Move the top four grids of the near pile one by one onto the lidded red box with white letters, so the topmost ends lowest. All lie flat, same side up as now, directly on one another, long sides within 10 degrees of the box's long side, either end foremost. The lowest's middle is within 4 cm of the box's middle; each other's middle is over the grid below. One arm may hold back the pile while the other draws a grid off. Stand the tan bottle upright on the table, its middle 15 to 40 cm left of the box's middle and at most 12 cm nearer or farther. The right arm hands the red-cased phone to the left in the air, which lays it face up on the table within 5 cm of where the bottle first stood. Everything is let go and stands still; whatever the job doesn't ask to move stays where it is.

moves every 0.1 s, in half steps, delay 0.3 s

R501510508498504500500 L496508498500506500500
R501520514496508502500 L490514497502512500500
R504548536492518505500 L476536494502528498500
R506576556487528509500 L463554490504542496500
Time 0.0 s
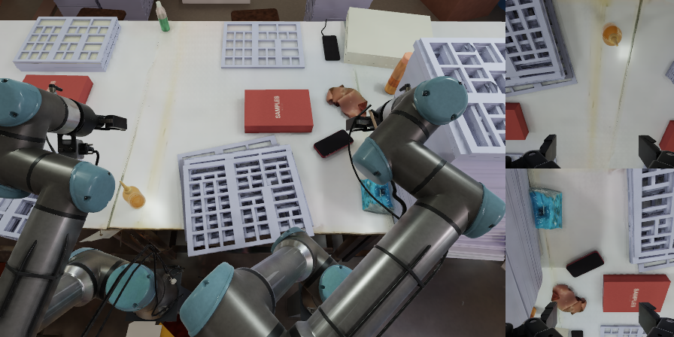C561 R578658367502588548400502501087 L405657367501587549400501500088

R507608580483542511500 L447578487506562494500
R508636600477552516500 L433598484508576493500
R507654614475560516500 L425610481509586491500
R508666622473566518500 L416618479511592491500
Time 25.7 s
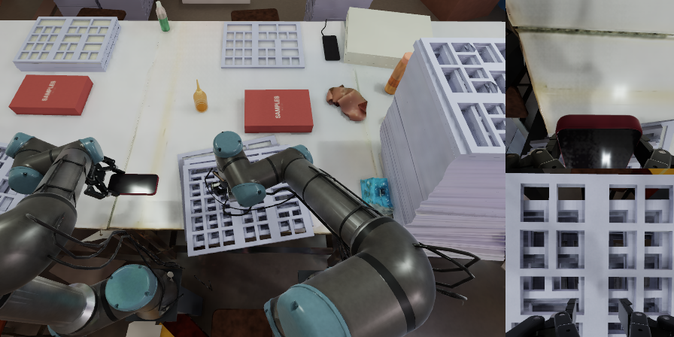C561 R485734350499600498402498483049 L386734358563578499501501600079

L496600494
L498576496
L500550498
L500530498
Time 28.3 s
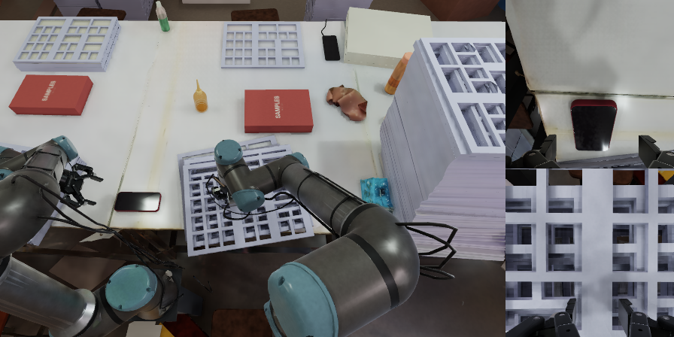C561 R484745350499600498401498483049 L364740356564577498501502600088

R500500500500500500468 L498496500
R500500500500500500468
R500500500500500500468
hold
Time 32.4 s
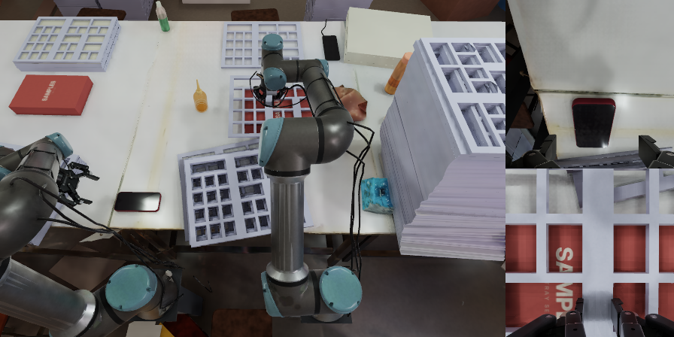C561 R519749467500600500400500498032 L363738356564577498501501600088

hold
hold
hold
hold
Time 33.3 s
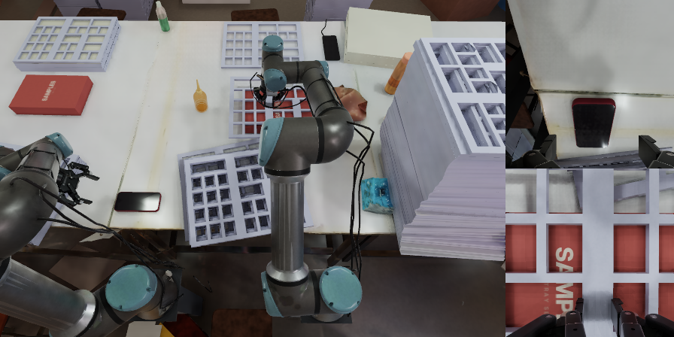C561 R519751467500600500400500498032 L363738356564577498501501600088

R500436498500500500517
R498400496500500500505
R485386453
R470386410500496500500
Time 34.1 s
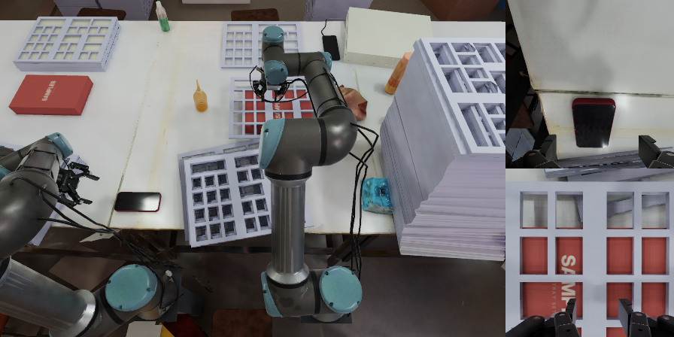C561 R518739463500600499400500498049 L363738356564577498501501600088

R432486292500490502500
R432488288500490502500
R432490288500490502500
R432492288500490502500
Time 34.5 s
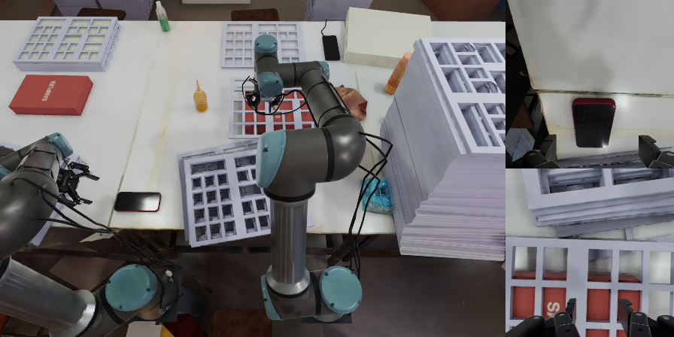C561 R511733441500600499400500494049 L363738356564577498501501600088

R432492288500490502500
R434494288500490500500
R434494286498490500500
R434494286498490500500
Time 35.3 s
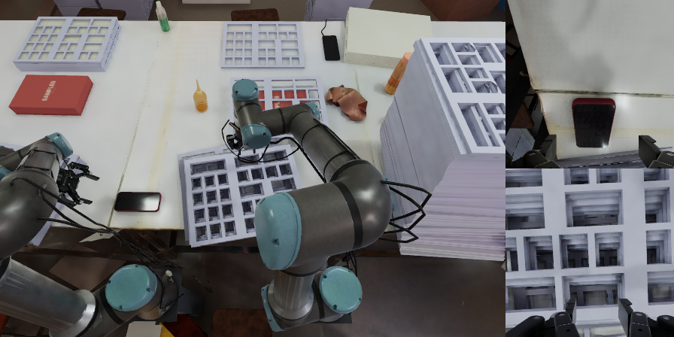C561 R495732390499600498401499486049 L363738356564577498501501600088

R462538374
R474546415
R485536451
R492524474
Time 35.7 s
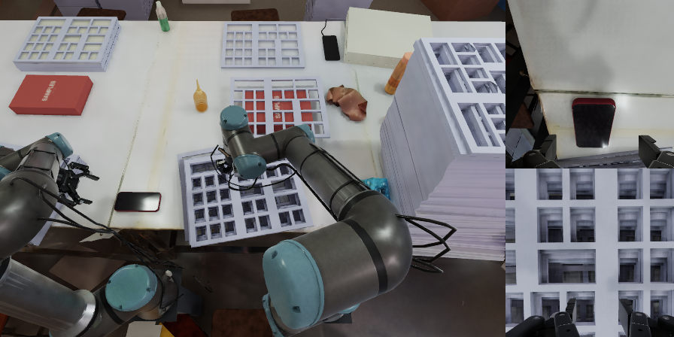C561 R487733367499600497402498483049 L363738356564577498501501600088

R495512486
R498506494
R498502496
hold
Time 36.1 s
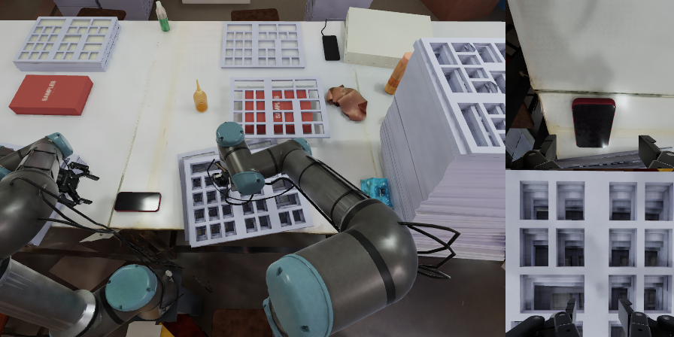C561 R485737359498600497402498482049 L363738356564577498501501600088

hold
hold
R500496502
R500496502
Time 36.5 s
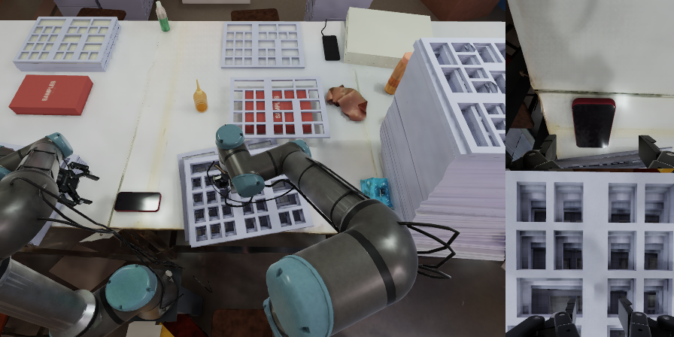C561 R485738358498600497402498481049 L363738356564577498501501600088

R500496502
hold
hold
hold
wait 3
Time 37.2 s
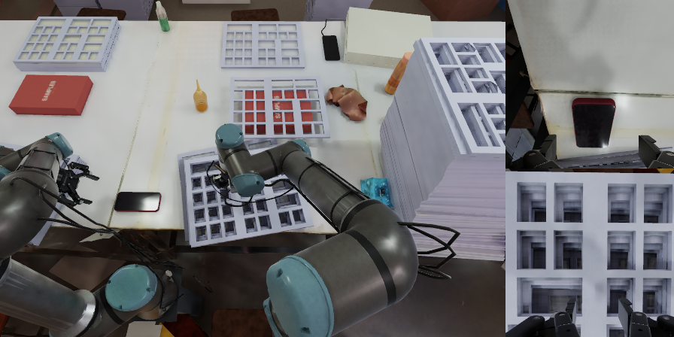C561 R485738359498600498402498481049 L363738356564577498501501600088

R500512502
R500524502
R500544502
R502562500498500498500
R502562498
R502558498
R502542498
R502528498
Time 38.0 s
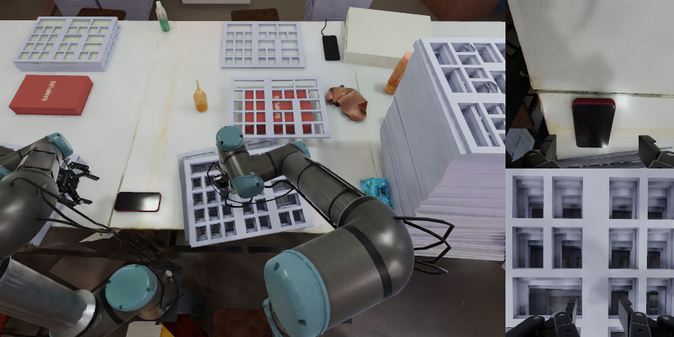C561 R485742359498600498402498481049 L363738356564577498501501600088

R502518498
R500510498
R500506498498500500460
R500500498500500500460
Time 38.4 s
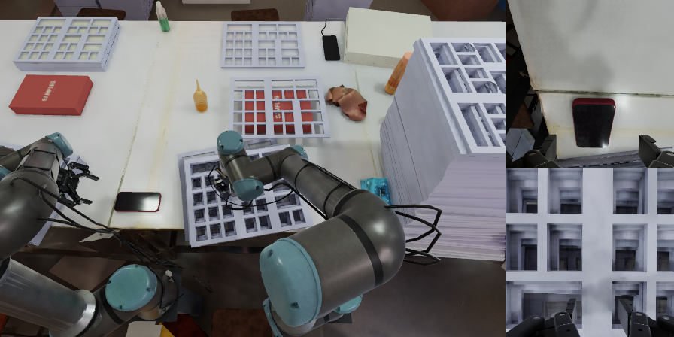C561 R485747359498600497402498481049 L363738356564577498501501600088

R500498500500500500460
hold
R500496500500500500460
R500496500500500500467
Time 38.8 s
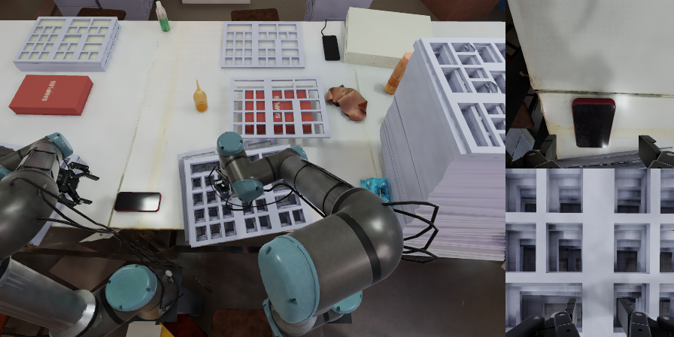C561 R485748359499600497402498481046 L363738356564577498501501600088

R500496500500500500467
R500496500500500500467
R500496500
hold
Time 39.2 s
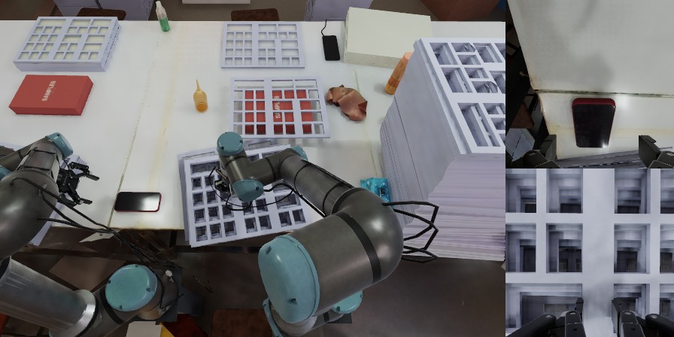C561 R485748359499600497402498481033 L363738356564577498501501600088

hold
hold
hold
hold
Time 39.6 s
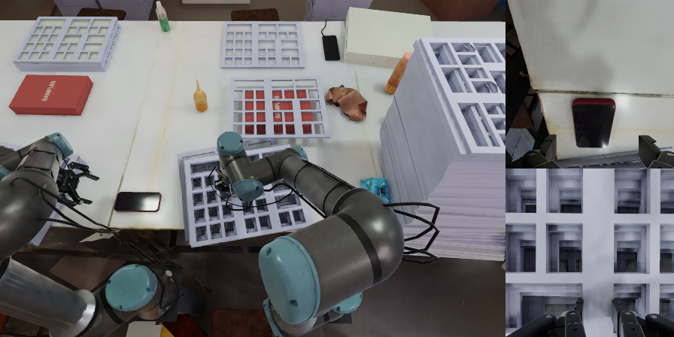C561 R485748359499600497402498481033 L363738356564577498501501600088

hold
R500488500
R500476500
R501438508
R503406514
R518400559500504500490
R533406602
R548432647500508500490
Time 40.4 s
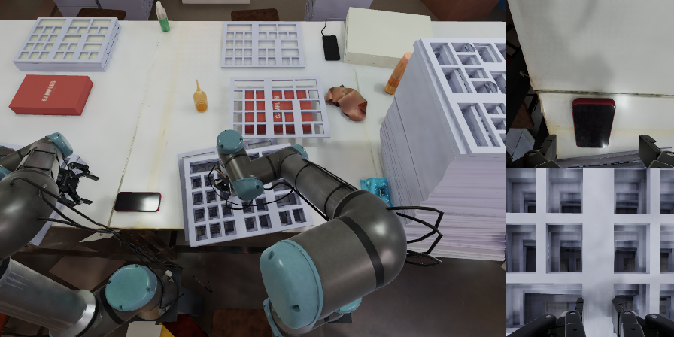C561 R485744359499600497402498481033 L363738356564577498501501600088

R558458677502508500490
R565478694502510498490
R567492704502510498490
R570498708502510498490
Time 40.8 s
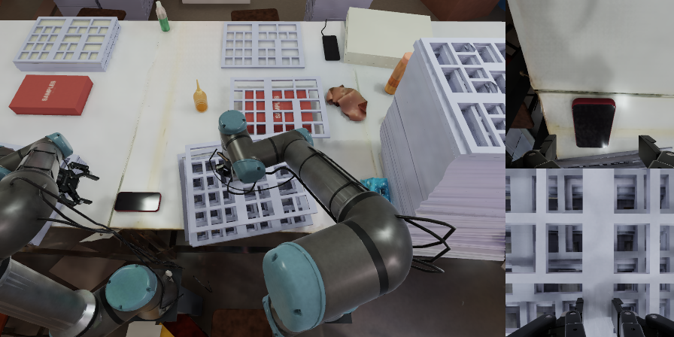C561 R488733369498600497401498483033 L363738356564577498501501600088

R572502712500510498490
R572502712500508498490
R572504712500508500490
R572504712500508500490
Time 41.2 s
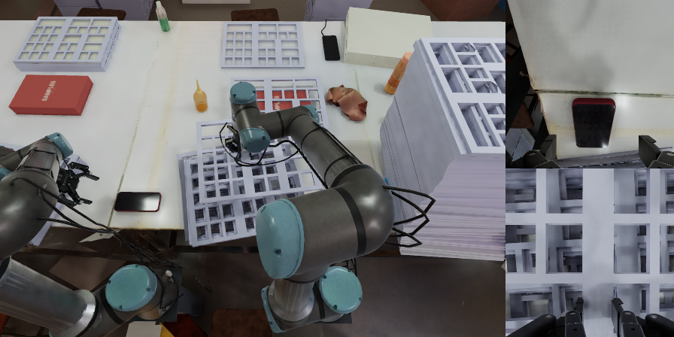C561 R495731393499600498401499487033 L363738356564577498501501600088

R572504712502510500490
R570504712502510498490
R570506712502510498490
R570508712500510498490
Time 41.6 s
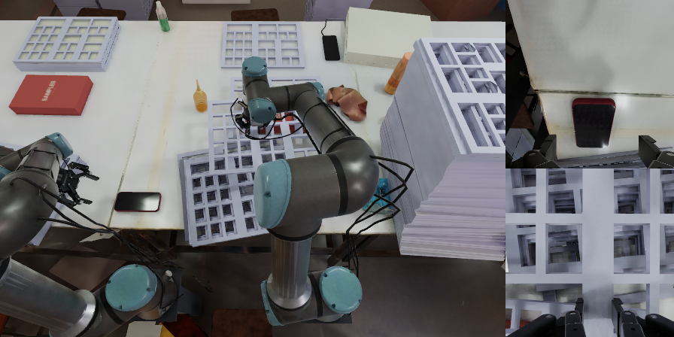C561 R503731419499600499400499491033 L363738356564577498501501600088

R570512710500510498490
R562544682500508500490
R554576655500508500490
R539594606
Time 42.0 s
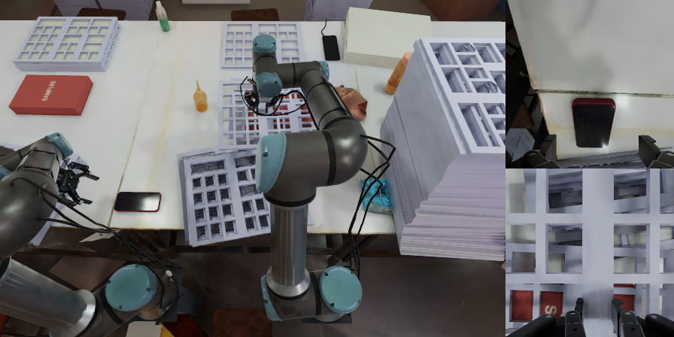C561 R511731445500600500400500495033 L363738356564577498501501600088

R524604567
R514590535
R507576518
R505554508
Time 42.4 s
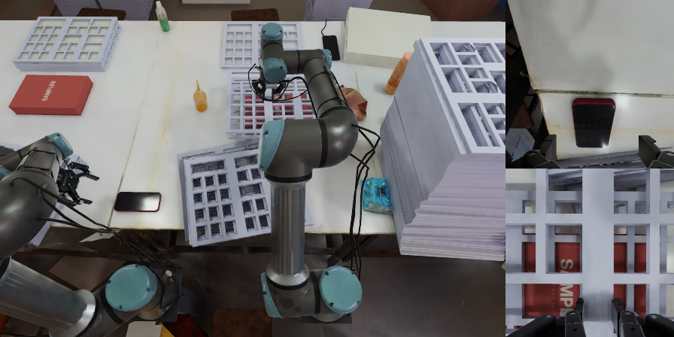C561 R518737464500600500400500498033 L363738356564577498501501600088

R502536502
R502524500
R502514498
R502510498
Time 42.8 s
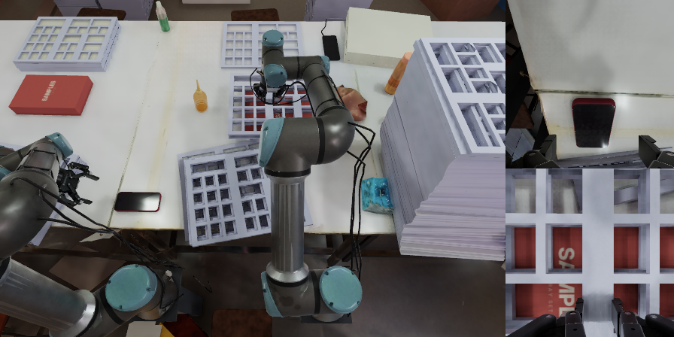C561 R519747467500600500400500499033 L363738356564577498501501600088

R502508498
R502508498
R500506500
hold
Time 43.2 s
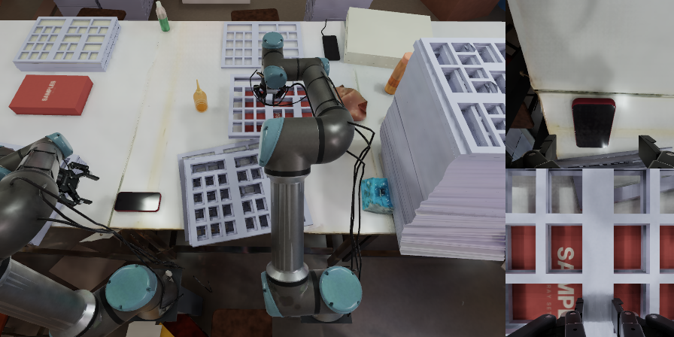C561 R519748467500600500400500499033 L363738356564577498501501600088

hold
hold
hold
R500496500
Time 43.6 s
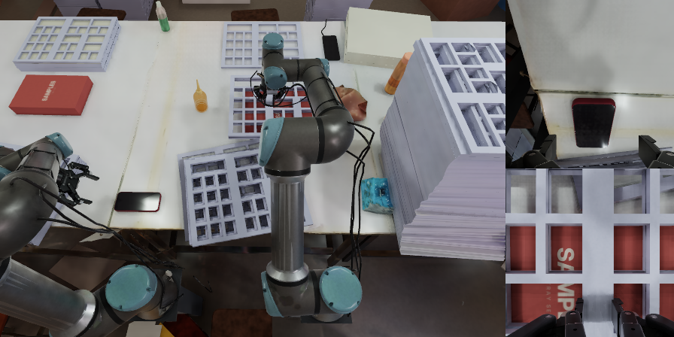C561 R519749467500600500400500499033 L363738356564577498501501600088

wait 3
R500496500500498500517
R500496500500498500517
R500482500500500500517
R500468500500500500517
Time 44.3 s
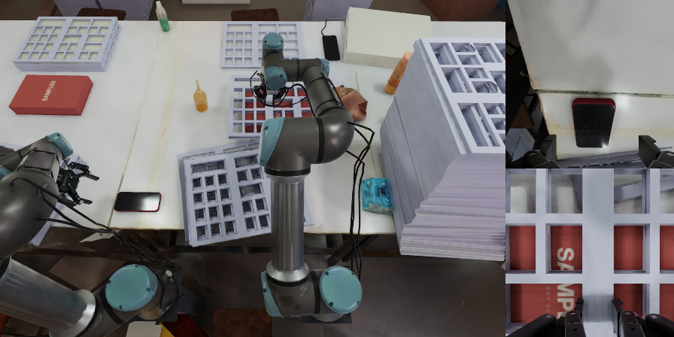C561 R519749467500600500400500499033 L363738356564577498501501600088

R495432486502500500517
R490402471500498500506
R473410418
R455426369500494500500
